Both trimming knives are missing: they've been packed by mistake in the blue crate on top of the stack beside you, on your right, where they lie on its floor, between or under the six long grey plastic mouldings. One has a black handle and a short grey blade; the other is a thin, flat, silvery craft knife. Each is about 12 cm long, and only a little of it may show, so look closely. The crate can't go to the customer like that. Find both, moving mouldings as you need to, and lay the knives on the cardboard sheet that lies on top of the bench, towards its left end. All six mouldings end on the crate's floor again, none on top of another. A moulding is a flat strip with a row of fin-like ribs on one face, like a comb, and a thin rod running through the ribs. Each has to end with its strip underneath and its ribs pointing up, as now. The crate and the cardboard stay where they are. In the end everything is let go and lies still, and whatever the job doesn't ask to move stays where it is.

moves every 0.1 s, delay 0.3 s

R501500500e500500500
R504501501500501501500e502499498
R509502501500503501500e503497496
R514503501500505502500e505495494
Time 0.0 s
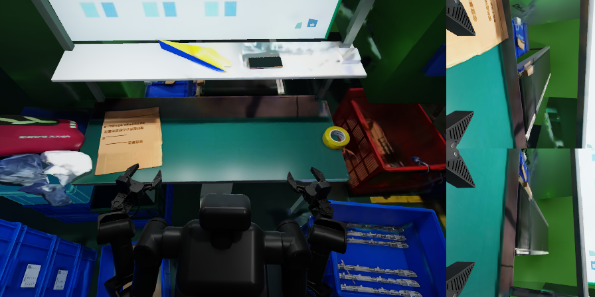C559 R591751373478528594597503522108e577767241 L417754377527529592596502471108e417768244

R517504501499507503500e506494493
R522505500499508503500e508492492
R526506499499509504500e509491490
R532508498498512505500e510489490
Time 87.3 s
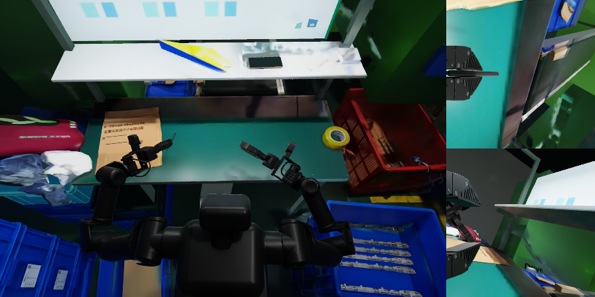C559 R523737395416493554514593534059e614756285 L429765417549546574585458469009e381750290

L480507503501497510492
L482508503501497510492
L472513505502496515492
L482510502501498510492
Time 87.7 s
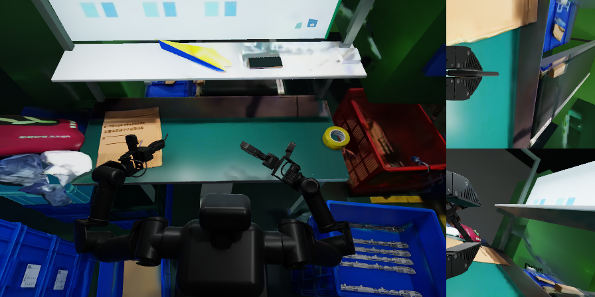C559 R523737395416493554514593534059e614756285 L421768418539551576592471472009e379747289

L483512501500498508492
L475517503501497511492
L474519503500497511492
L477523500499499506492
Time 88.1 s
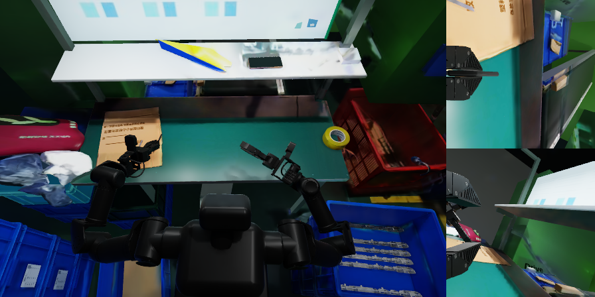C559 R523737395416493554514593534059e614756285 L412772420527555579596487476009e377745288

L477526500500500503492e502505494
L475531499499499502492e504507495
L486521499
L495513499
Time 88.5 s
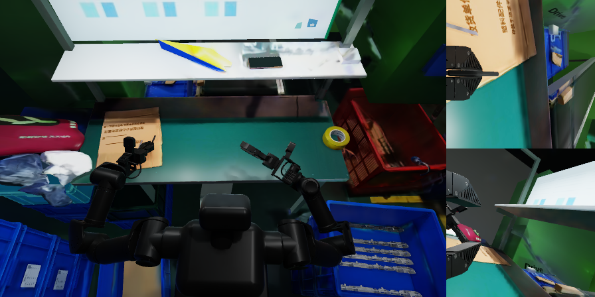C559 R523737395416493554514593534059e614756285 L402779421518556581598499479009e377744286

L501510499
L501508499500500500514
L501504499500500500512
L500502499500500500510
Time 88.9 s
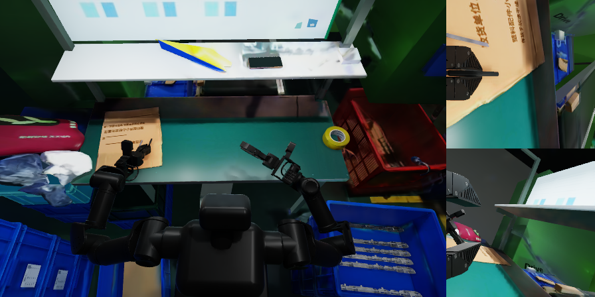C559 R523737395416493554514593534059e614756285 L397786421516557581598501480009e378746285

L500502499
hold
hold
hold
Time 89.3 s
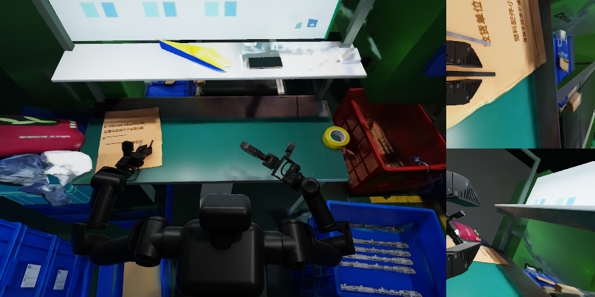C559 R523737395416493554514593534059e614756285 L397787421516557581598501480019e378746285

L500487493500500500520
L500474488500500500520
L499467489500500501515
L499479493500500501506
L499483494501501500522
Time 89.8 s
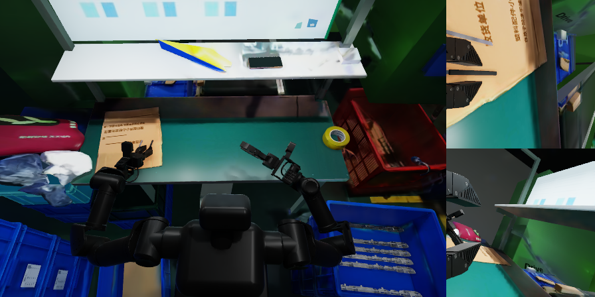C559 R523737395416493554514593534059e614756285 L397783419516557580598500480034e377745283

L500485492500501500521
L500483494500500500515
L500486495500500500505
L499489496
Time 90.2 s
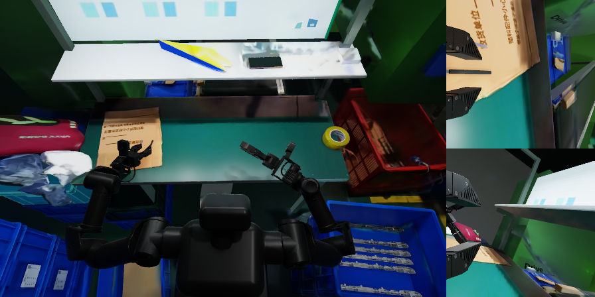C559 R523737395416493554514593534059e614756285 L397776416517557580598500480050e376743281

L500491497
L501493497
L500493498
L500494498
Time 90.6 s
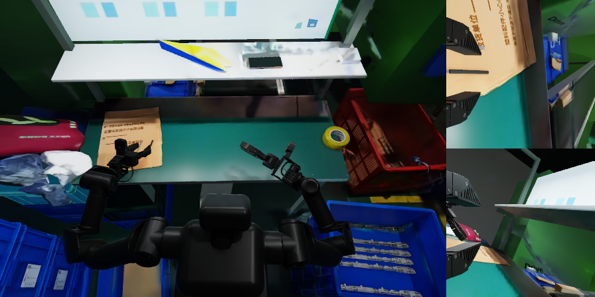C559 R523737395416493554514593534059e614756285 L396771414517557580598500480059e376742280

L500494497
L500495498
L500497499
hold
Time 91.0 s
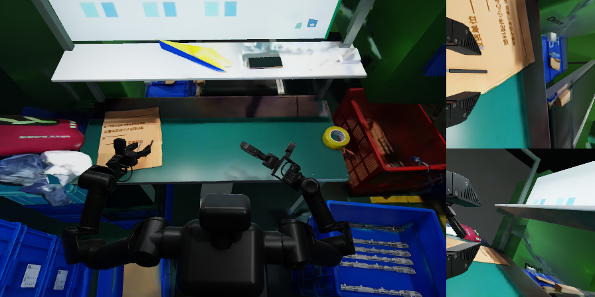C559 R523737395416493554514593534059e614756285 L397769413517557580598500480059e375742280

hold
hold
hold
hold
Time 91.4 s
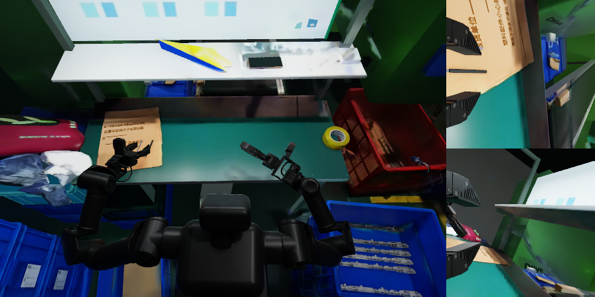C559 R523737395416493554514593534059e614756285 L397768412517557580598500480059e375742279

hold
hold
hold
hold
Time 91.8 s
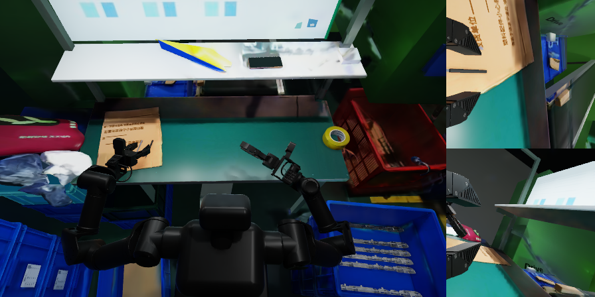C559 R523737395416493554514593534059e614756285 L397768412517557580598500480059e375742279

hold
hold
hold
hold
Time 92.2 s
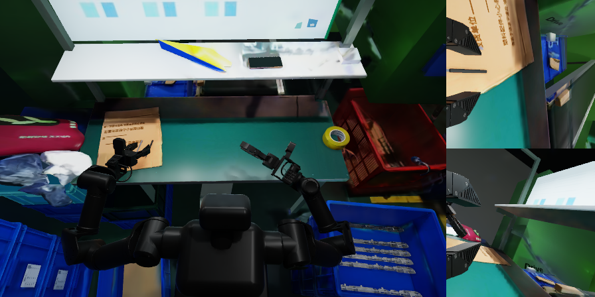C559 R523737395416493554514593534059e614756285 L397768412517557580598500480059e375742279

hold
